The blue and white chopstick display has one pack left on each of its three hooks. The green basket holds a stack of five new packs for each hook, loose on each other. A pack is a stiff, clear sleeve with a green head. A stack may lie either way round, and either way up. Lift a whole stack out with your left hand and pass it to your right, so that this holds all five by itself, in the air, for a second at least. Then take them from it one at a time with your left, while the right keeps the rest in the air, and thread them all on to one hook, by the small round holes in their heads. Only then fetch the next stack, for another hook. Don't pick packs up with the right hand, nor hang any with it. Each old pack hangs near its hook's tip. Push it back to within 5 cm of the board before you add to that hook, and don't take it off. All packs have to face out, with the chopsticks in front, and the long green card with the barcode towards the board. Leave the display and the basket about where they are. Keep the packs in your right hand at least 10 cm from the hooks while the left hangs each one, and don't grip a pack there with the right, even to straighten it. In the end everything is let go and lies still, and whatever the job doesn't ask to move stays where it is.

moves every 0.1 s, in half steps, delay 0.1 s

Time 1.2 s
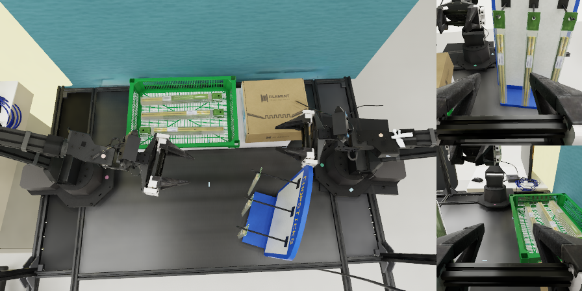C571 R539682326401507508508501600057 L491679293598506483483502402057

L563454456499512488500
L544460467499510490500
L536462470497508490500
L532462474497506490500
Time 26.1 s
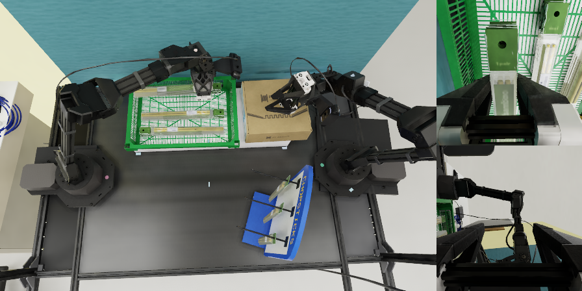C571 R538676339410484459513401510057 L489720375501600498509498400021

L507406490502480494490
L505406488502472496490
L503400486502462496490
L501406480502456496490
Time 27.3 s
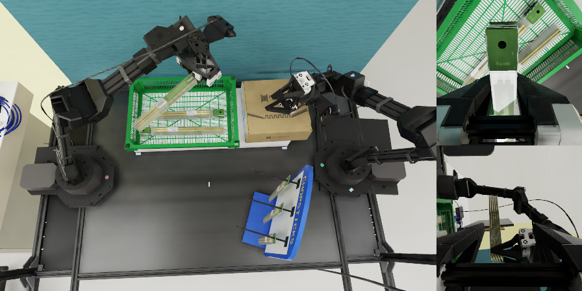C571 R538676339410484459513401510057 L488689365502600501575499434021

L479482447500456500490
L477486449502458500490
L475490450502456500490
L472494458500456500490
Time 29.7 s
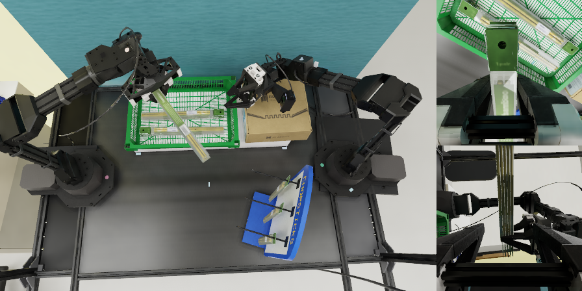C571 R507679343422484440509401514057 L463685352501600503579498562021

R443490489502482502500 L487510489498480504490
R441490484502478502500 L489510487498480504490
R441486486502476504500 L489508483498476504490
R439486484502476504500 L489508483500476504490
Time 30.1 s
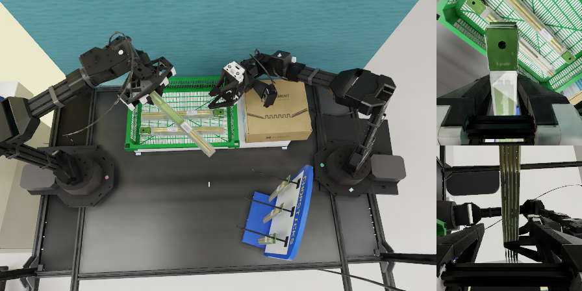C571 R496680342430484430507401515057 L460685351500600502569498573021

R449484483504478504500 L491508481500482504490
R469484486504486504500 L495510488500490504490
R479482483504486504500 L495510490500488504490
R481482483502484504500 L495510488498486504490
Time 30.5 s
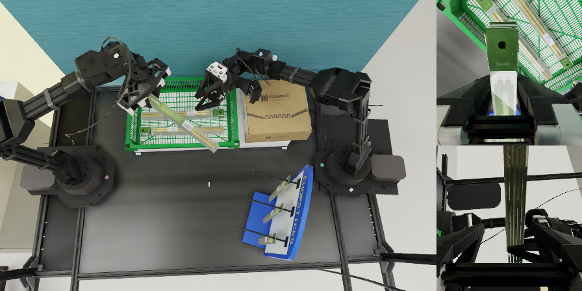C571 R489680341437484424506401516057 L458685349500600503562498579021

R479480481502484504500 L497510488500486504490
R481480479504486504500 L497510490500488504490
R485480481504488504500 L497510488498490504490
R487480483504488504500 L497510490500490504490
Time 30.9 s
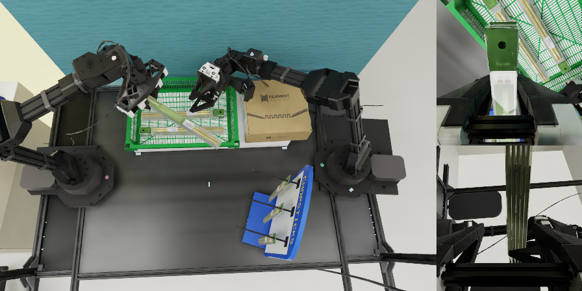C571 R486680340443484420505401516057 L457685348500600503555498583021

R487480481502488504500 L499510490500492504490
R487478481502488504500 L499510490500492504490
R491480483502492504500 L498510494498494506490
R497480488504494504500 L500510494498498506490
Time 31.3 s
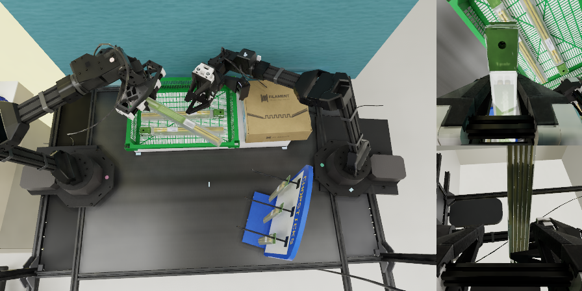C571 R484681339447484417503402517057 L457685347501600503551497586021

R501478490504496504500 L502510496
R503478490504498504500 L502512498
R503476490 L502512496
R503476490 L502510496
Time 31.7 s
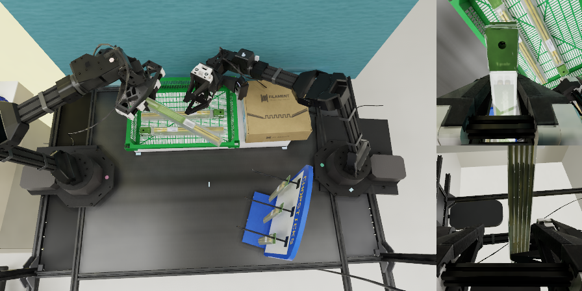C571 R483681339448484416503401517057 L457685347500600502551498586021

R504478492 L502510498
R502480492 L500506500
R504482496 L500504502
R504486498
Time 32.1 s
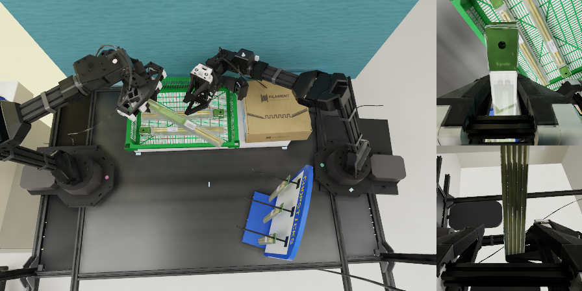C571 R484679338448484416504401516057 L457686347499600502551499586021

R502492498
hold
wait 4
R493494488
R487490479
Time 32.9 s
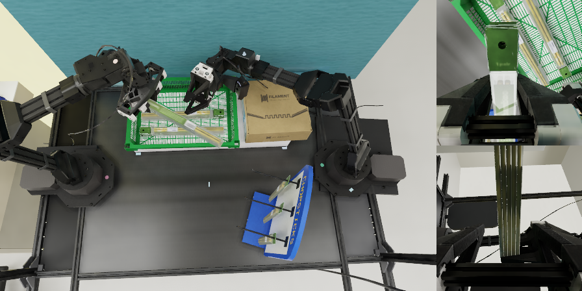C571 R484678337448484416505401515057 L457686347498600502551499586021

R480488461
R477490453
R478492459
R482496467
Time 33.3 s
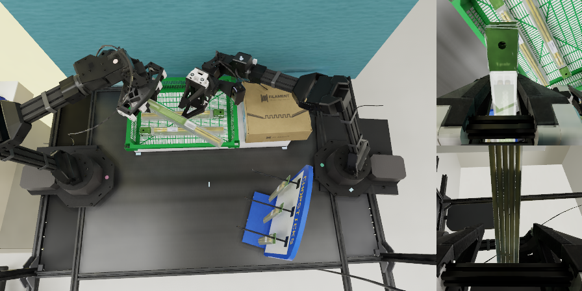C571 R480677330449485415505401515057 L457686347498600502551499586021

R485496477
R487500479
R489500481
R491498485
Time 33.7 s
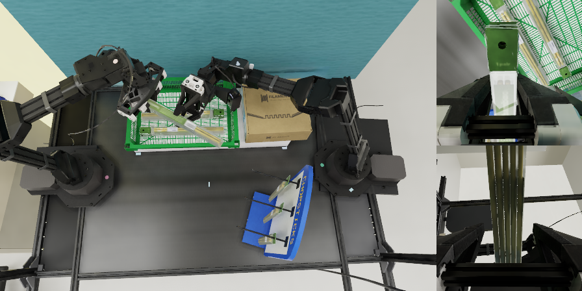C571 R478677326449485416504401515057 L457686347498600502551499586021

R492498492
R492500492
R493502490
R491502487
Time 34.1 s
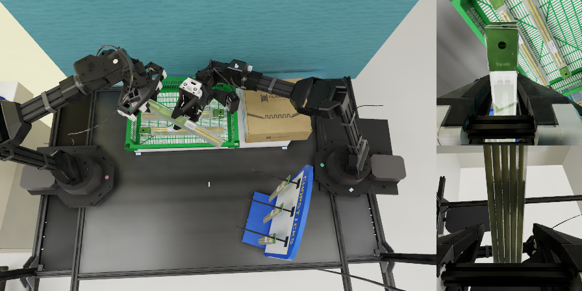C571 R476676324448485416505401515057 L457687347498600502551499586021

R493502490
R496504494
R498506500498500500495
R498504500498500500495
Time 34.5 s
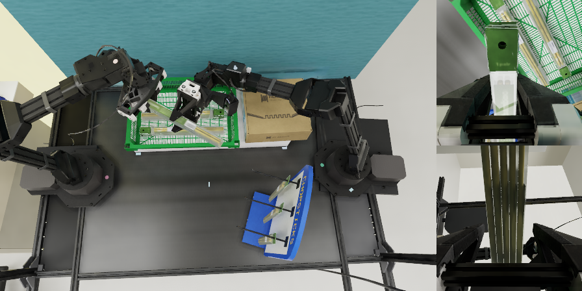C571 R476676323449485416505401515055 L457687347498600502551499586021

R498506502498500500494
R498508502500500500494
R500506502500500500494
R500506502500500500494
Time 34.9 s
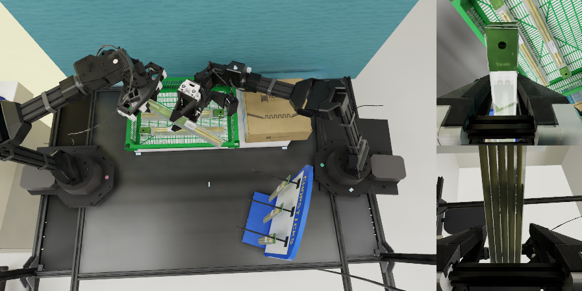C571 R476676323449484416505401515046 L457687347498600502551499586021

R500506502500500500494
R498506500500500500494
R498506502500500500494
R498508502500500498494
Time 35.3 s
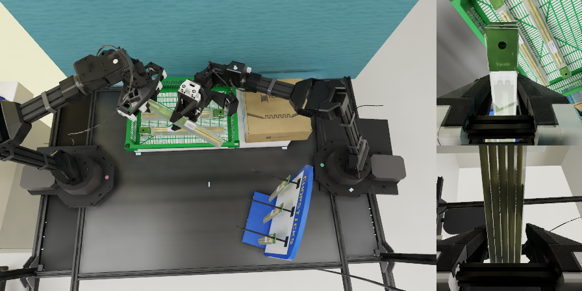C571 R476676323449484416506401515038 L457687347498600502551499586021

R500504502500500500494
R500502502500500500494
R498502502498500500494
R500498502498500500494
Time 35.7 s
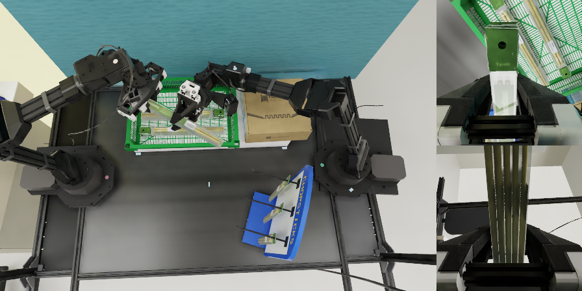C571 R476677323449484415505401515030 L457687347498600502551499586021

R500498502498500500494
R500496502500502500494
R500496502500502500495
R500496500500500500495
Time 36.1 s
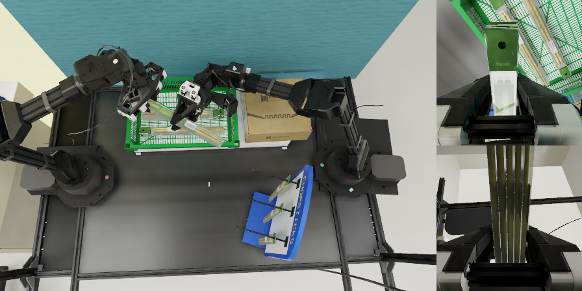C571 R476677323449484415505401515027 L457687347498600502551499586021

R500496500500500500507
hold
hold
hold
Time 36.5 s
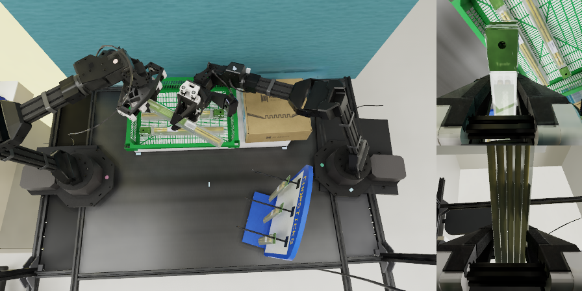C571 R476677323449484415505401516027 L457687347498600502551499586021

R500496500
hold
hold
R500496500
hold
hold
R500496500
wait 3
L500500498500498500524
L500500500500500498524
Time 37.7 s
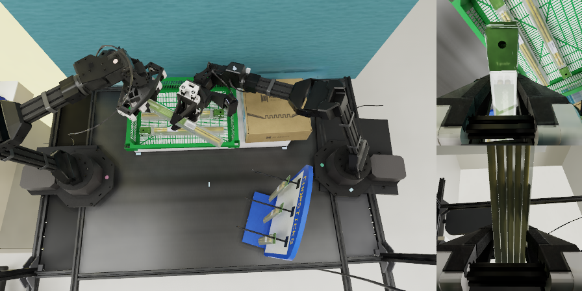C571 R476676323449484415505401516027 L457687347498600502551499586024

L500500498500500500520
hold
R502504498
R502504498
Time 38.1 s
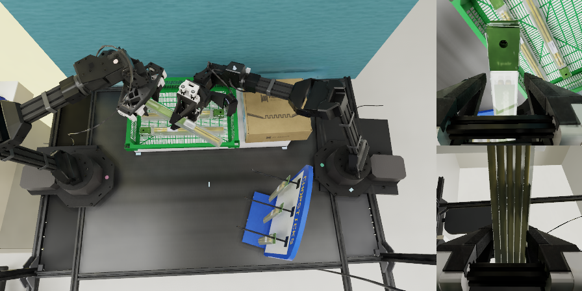C571 R475676323449484416505401516027 L457687347498600502551500586044

hold
L500474500500500500510
L500448500500500500510
L498432492502500498507
L497430484
L489454457
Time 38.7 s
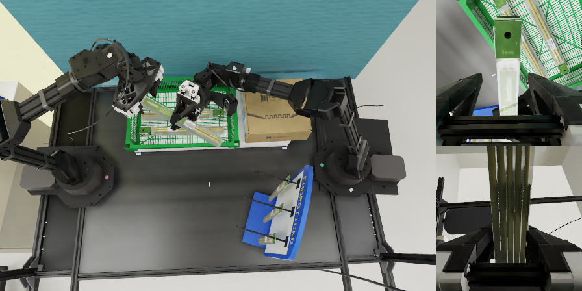C571 R475676323449484416505401515027 L456678345498600502551500586054

L482476439
L478486435
L474494430
L472500428
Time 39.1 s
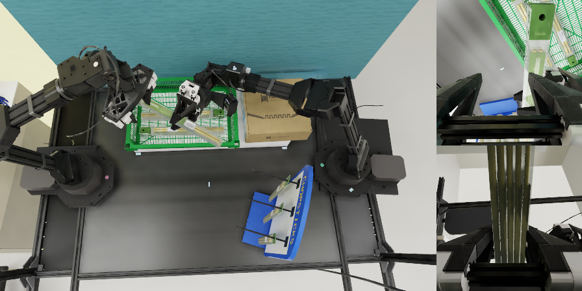C571 R476677323449484415505401515027 L453674334499600502551498586054

L471502422
R502500500516504531500 L487502419
R500498498534510562500 L505502418
R500498502534510564500 L512504433
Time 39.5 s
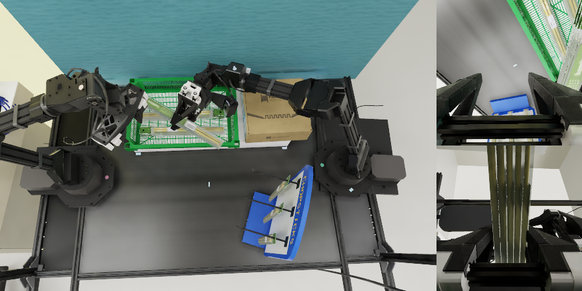C571 R476678322450484415523403505027 L451674320500600503550498586054

R500496502534510564500 L532504442
R500498502536510566500 L551502449
R500496500538510568500 L563496450
R500498500536510568500 L569496450
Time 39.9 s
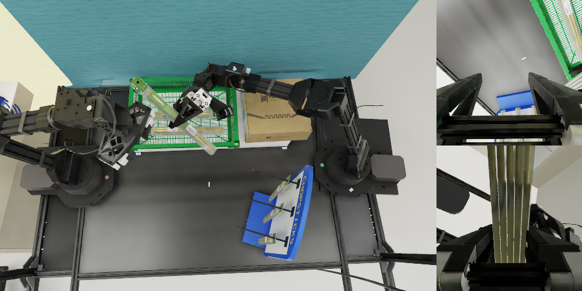C571 R476681322452482414561423482027 L457674311498600503551499586054

R498498500538510568500 L571494450
R498498500538510570500 L571494450
R498498500523506543500 L548494467
R498498500509502519500 L523494485
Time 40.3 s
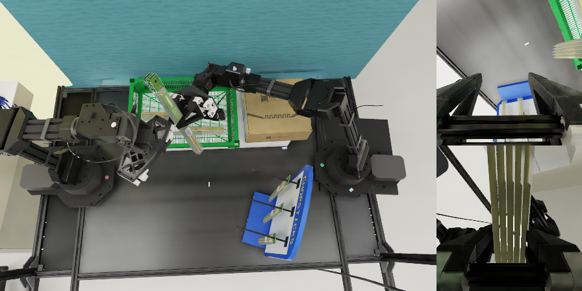C571 R476683322454482413583457464027 L468674303498600503551499586054

L508494498
L504496502
L504496500
R496498502 L504496500
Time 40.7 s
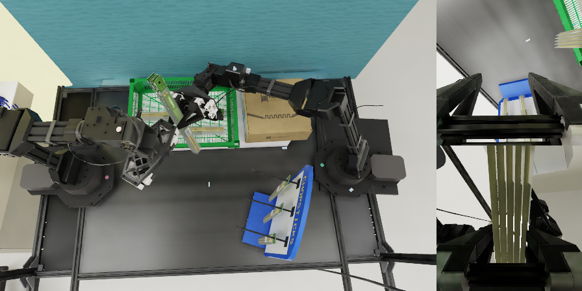C571 R476683322454482413584459464027 L469674302498600503552499586054

L502496500
L502498502
hold
hold
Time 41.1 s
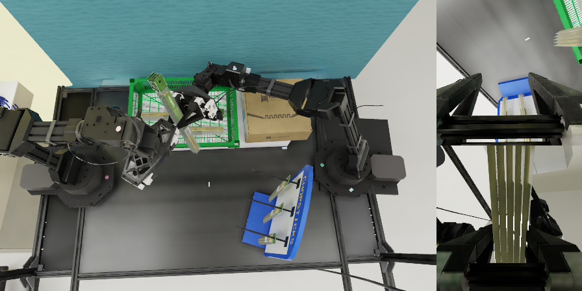C571 R476682322454482413584460464027 L469674302499600503551498586054

R498504504
R498506502
hold
hold
hold
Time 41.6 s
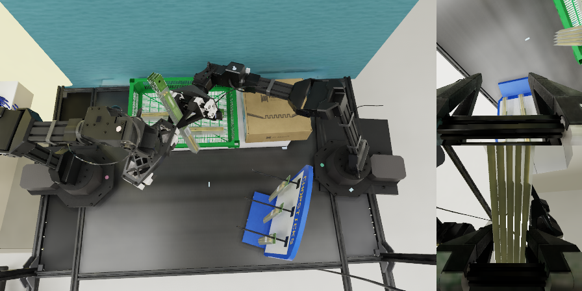C571 R475683322454482413584459464027 L469674302499600503551498586054

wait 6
R500500500522508539500 L500500502500544500500
R500500498543512579500 L500500500500588500500
R500500500556516598500 L500500500500616500500
R502498500558516602500 L500500500500620500500
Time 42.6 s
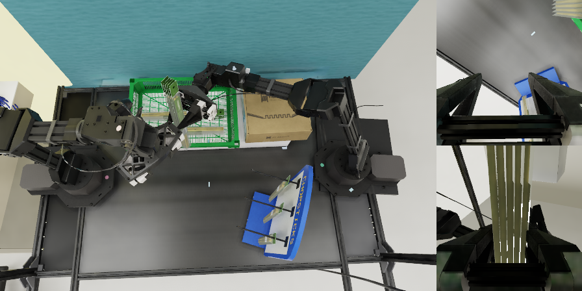C571 R473684323456483412589504454027 L470674301500600503583499556054

R500500500558516604500 L502500502500620500500
R500500500558516604500 L500500500500620500500
R500498500558516604500 L500500500500622500500
R500498500558516604500 L500498500502622500500
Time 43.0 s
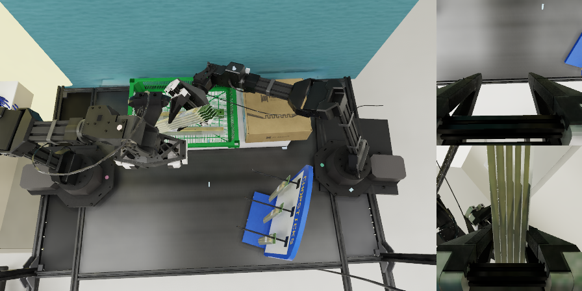C571 R470685325457487411557572461027 L470674299501600502598499481054

R500498502560516606500 L502498500502622500500
R500498500560516606500 L500498500500620500500
R503514512542510563500 L500498500500620500500
R507526522525504522500 L502500500500622498500
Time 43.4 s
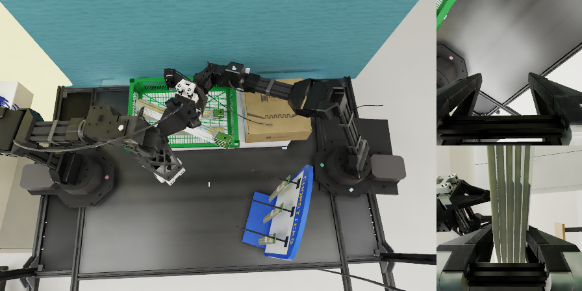C571 R467684327456491411502599489027 L468674297502600501556500417054

R509546543520502497500 L502498500500620498500
R513558555523502491500 L502500500500616498500
R511542545518502493500 L502498500500578498500
R513544545518500493500 L502498498500580498500
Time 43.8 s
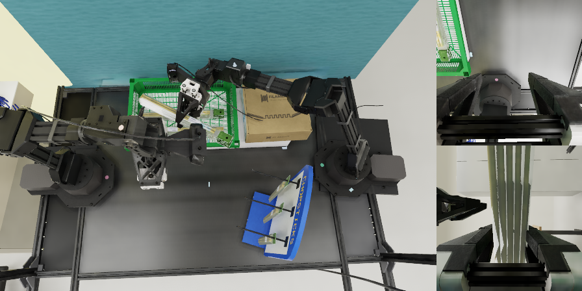C571 R469692334455502411505600500027 L467674297502600499491499400054

R513552547521500491500 L500500498502598500500
R510538533516500493500 L500500498500574498500
R508530531512500495500 L517502511500532498500
R508526527512500497500 L533508524500508498500
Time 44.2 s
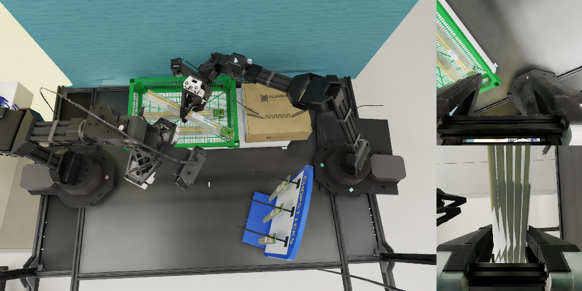C571 R471699341455512411510599509027 L466674298501600499451499413054

R505520518508500496500 L550514541
R503508510 L559514552
L551512545
L553512545
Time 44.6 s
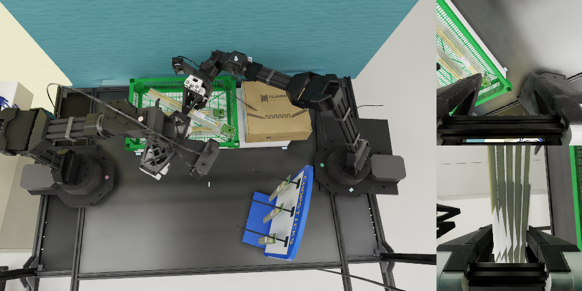C571 R471702343456516412512599512027 L475677306500600499451499413054

L555514545
L549510543
L547512549
L549516553498502498500
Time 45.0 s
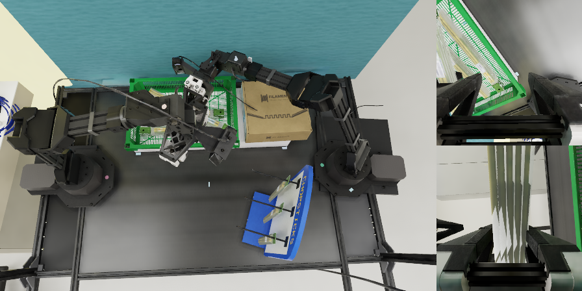C571 R471702343456516412512599512027 L483680314500600499451499413054

L541516547
L537516552
L537520554
L531518550
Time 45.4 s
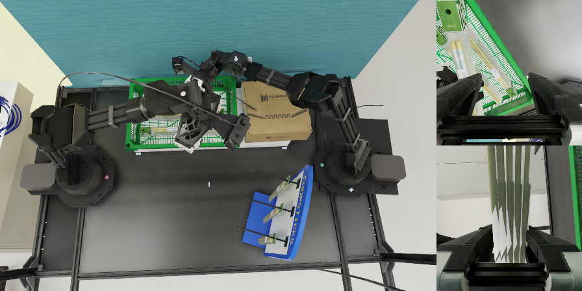C571 R471702343456516412512599512027 L490685323499600498451498413054

L529518550
L527516546
L526514542
L520508533
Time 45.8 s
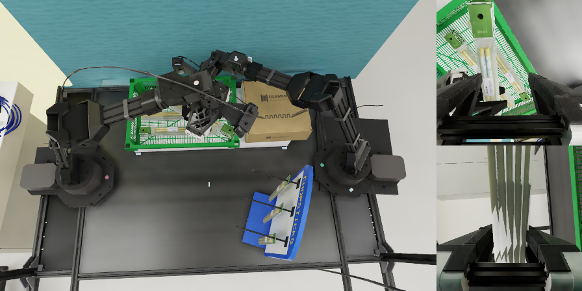C571 R471702343456516412512599512027 L495689332499600498451497413054

L511510517
L508512508
L504514500
L500514500
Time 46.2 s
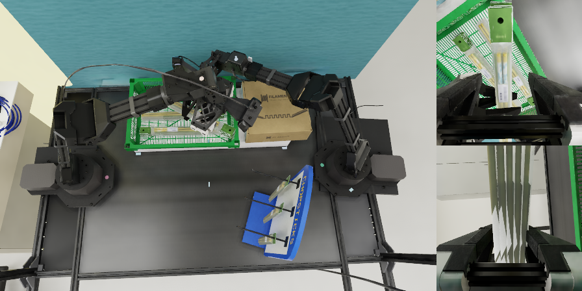C571 R471702343456516412512599512027 L497692335500600498451498413054

L498512502
L498512504
L498510502
L498506500
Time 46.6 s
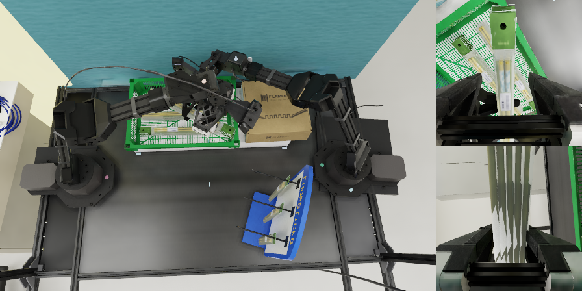C571 R471702343456516412512599512027 L498696335500600498451498413054

L496502498
L496494500
L494494498
L496490498
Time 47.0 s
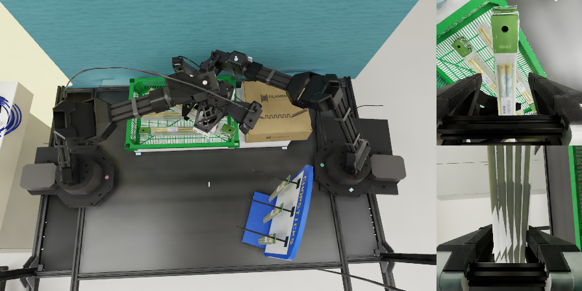C571 R471702343456516412512599512027 L498697336500600498451498413054

L496490498
L494490498
L496490498
L496488498
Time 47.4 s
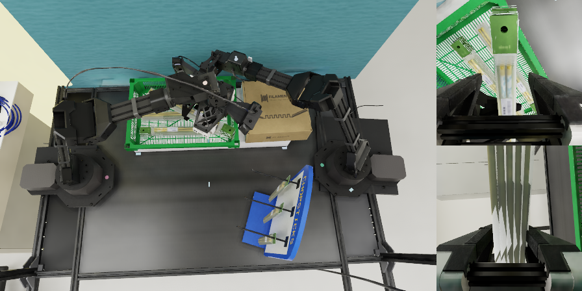C571 R471702343456516412512599512027 L497698336500600498450498413054

L498490498
L498492498
hold
hold
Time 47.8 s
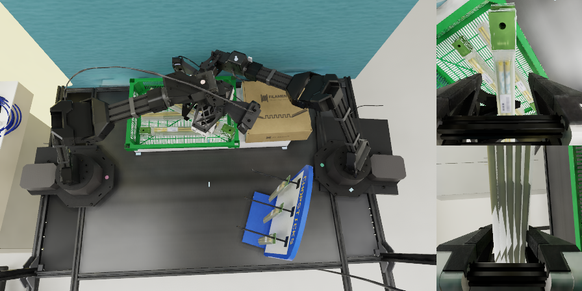C571 R471702343456516412512599512027 L497696335501600498450498413054

hold
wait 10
L502500500500500500460
L502500500500500500460
L500500500500500500460
